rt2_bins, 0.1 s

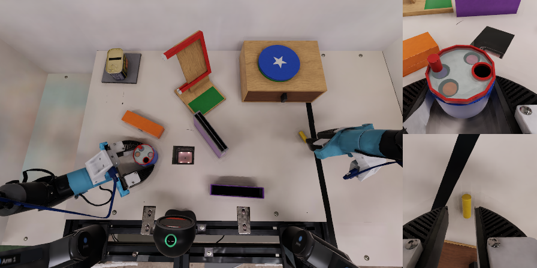R 283 -370 45, 30 15 -94, -46 89 0, 29. L 230 155 19, 44 -75 -50, -86 -50 0, 64. Camera 142 -26 585, 28 1 -96, 0 -100 -1

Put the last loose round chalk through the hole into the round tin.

0 128 129 124 128 128 128 174 128 128 128 128 128 128 114
